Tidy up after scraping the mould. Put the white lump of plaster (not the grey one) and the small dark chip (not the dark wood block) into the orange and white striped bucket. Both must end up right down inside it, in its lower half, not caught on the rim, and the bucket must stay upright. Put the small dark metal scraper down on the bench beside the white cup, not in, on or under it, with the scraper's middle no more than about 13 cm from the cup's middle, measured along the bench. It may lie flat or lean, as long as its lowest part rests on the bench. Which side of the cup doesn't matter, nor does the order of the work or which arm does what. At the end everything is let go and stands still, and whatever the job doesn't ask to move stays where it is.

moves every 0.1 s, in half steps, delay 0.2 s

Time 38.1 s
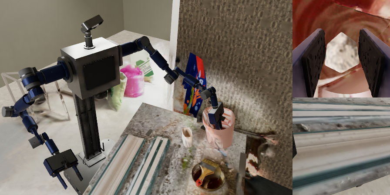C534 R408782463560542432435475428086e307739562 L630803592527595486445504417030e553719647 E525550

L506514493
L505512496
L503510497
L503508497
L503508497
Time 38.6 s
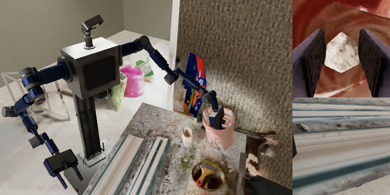C534 R408782463560542432435475428086e307739562 L632809591528595486445504417030e553717642 E525550

L503510497
L503510497e499484474
L503504497
L501498497500500500518
L500498500500500500518
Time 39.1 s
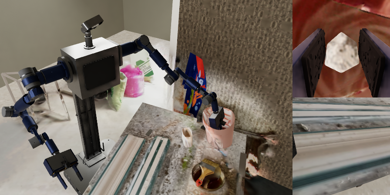C534 R408782463560542432435475428086e307739562 L632812591527595486445504417030e553716638 E525550

L500500500500500500506
hold
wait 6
L493470503
L484444507
L474424516
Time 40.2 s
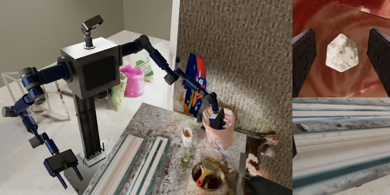C534 R408782463560542432435475428086e307739562 L632810590527595486444503417047e553716639 E525550

L470410522
L471402519
L471398518
L468398516
L466398517
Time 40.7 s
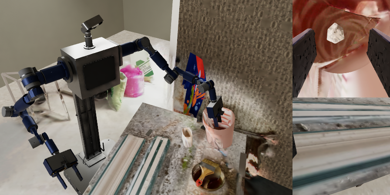C534 R408782463560542432435475428086e307739562 L625787592527595485444503417047e553721652 E525550

L446418516503508501500
L426436511505516502500
L426468507505520502500
L431494502505520502500e483522512
L431500502505520502500e483524510
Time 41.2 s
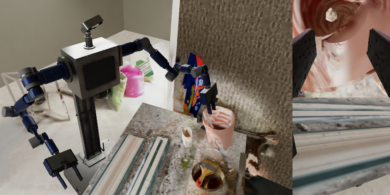C534 R408782463560542432435475428086e307739562 L611764595525595485438504422047e554720659 E525550

L457500502503514501500
L455504503503512501500
L439506501503516503500
L431510502503520503500
L457506502503512501500
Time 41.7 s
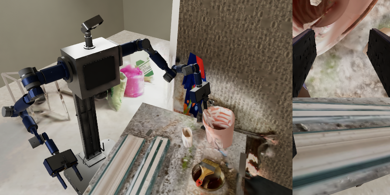C534 R408782463560542432435475428086e307739562 L596764596522596485426507433047e551725663 E525550

L458512504503512501500
L441518505504516500500
L433522506505516502500
L458514504503510503500
L458516504503516503500
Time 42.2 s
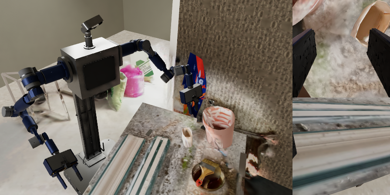C534 R408782463560542432435475428086e307739562 L580768597519597485417508445047e547729666 E525550

L443524504505526502500
L451520504505522502500
L454522505505522502500
L443528506505526502500
L450526507505522502500
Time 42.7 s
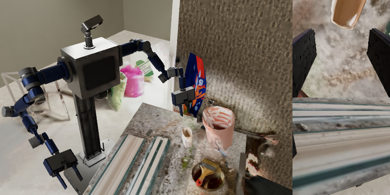C534 R408782463560542432435475428086e307739562 L567773598514598486408508461047e544732669 E525550

L452526506505522502500
L444532507505524502500
L447532508505522502500
L446532507506524504500
L444534507505524502500
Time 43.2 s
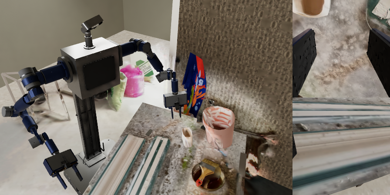C534 R408782463560542432435475428086e307739562 L552781600509599489402507483047e541735672 E525550

L444536507505522502500
L444536507505524502500
L442534506505524502500
L444534507505524502500
L444536507505524502500
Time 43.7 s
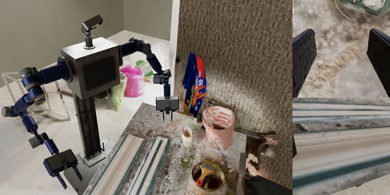C534 R408782463560542432435475428086e307739562 L538791602506600493400506506047e537737674 E525550

L442536508505524502500
L444534507505524502500
L444538507506524504500
L446542507506526504500
L454536505505522502500e462524497
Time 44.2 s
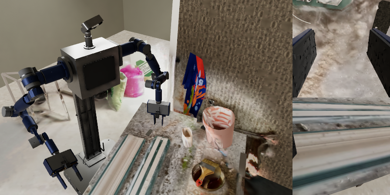C534 R408782463560542432435475428086e307739562 L522800604502600497405503530047e533741674 E525550

L463536506503514501500e451528502
L467538504501506502500
L473532503501504502500
L479526503
L487516501500502500500e465516505
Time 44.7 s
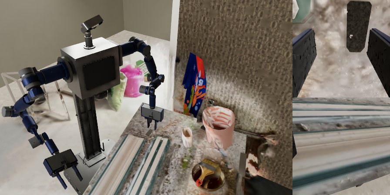C534 R408782463560542432435475428086e307739562 L511811605500600500410500544047e525746674 E525550

L492514501e460516505
L490516502
L492512501
L496510500
L496510500e474508501
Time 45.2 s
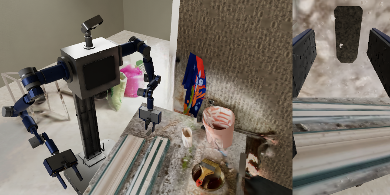C534 R408782463560542432435475428086e307739562 L508816605500600500411500545047e519748675 E525550

L496510500e470510502
L495510502
L496506502
hold
hold
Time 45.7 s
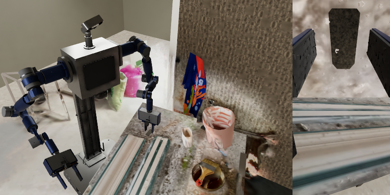C534 R408782463560542432435475428086e307739562 L507818606500600500411500545047e515750676 E525550

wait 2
L500508500
L499516503
L500514504
L499512503
L501508502e483504501
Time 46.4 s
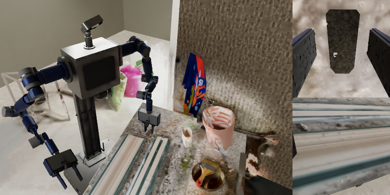C534 R408782463560542432435475428086e307739562 L506821606500600500411500545047e514750676 E525550

L501508502502502499500e481504502
L497510503
L499510503
L501506502
hold
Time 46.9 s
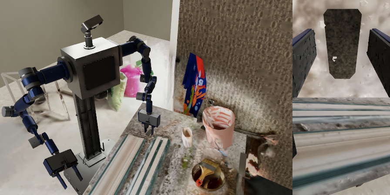C534 R408782463560542432435475428086e307739562 L507823606500600500411500546047e512750677 E525550

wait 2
L500506500
L500510500
L498510501498500501495
L498510501498500501495
L499510498500500500489
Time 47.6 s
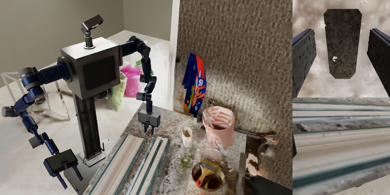C534 R408782463560542432435475428086e307739562 L506823606500600500411500546046e511751677 E525550

L499510498500500500489
L500500500500500500489 B500500500
L500500500500500500489
L504506498500500500489
L501500497500500500489
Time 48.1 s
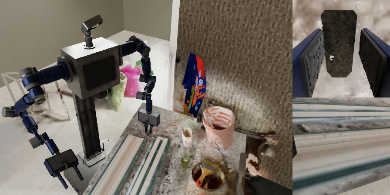C534 R409782463560542432436475428086e307739562 L506822606499600499411500545029e511750678 E525550

L499500498500500500489
L500490500500500500490
L501480502500500500491
L500470500500500500493
L500462500500500500495
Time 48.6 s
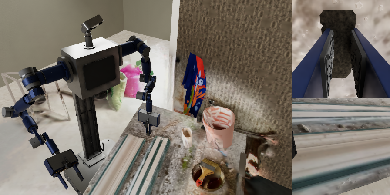C534 R409782463560542432436475427086e307739562 L506821606499600499411500545012e511750678 E525550

L500478500500500500495
L500496500
hold
hold
L501500502500500500540
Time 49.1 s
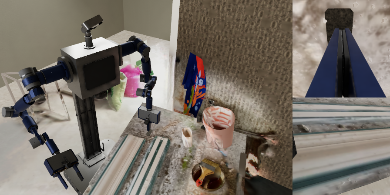C534 R409782463560542432436475427086e307739562 L506816606499600498411500545000e511750677 E525550

L500500500500500500540
L500500500500500500525
L500500500500500500505
hold
hold
hold
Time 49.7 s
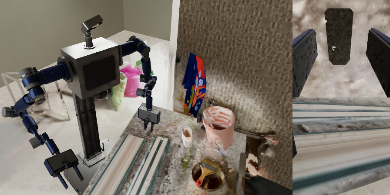C534 R409782463560542432436475427086e307739562 L506816606499600498411500545045e511750677 E525550

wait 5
L501512502
L503522501
L503520501
L503516501
L503514501
L501512502
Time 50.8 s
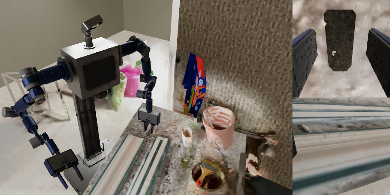C534 R409782463560542432436475427086e307739562 L506819606499600498411500545045e511750677 E525550

L501510502e488504499
L503510501e488504499
L503512501
L500508500
hold
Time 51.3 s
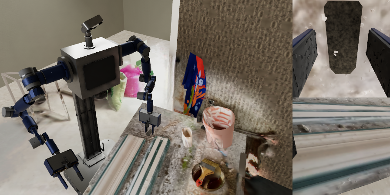C534 R409782463560542432436475427086e307739562 L507823607500600499411500545045e510750679 E525550

hold
hold
hold
L500506500
L499510498
L497510499502500499495
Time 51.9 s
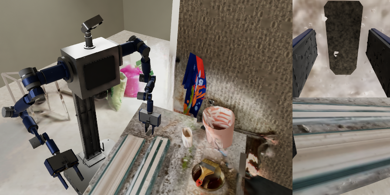C534 R409782463560542432436475427086e307739561 L508823607499600499411500545045e510750679 E525550

L498510496500500500495
L500510496499500498489 B500500505
L500510496499500498489 B500500507
L500500500500500500489 B500500500
L500500500500500500489
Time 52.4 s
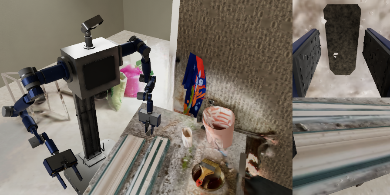C534 R407782463560542431435475428086e307739563 L507822606500600500411500546037e510751677 E525550

L499502498500500500489
L499500498500500500489
L500500500500500500489
L500490500500500500490
L502480499500500500492
